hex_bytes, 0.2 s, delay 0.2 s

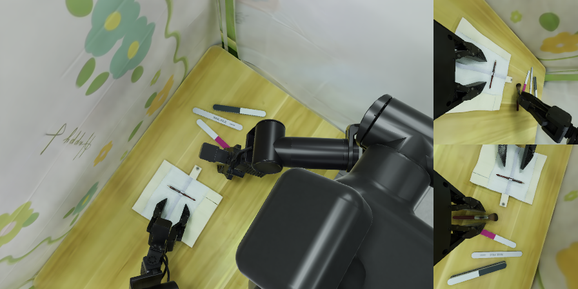R 31 1288 68, -26 96 8, 29 0 96, 32. L -124 1298 -76, 20 72 67, 96 0 -29, 60. Camera 1316, 1 100 9, 100 -1 0

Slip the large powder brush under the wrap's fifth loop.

8037FA806800800800AE58008008008008008006B7
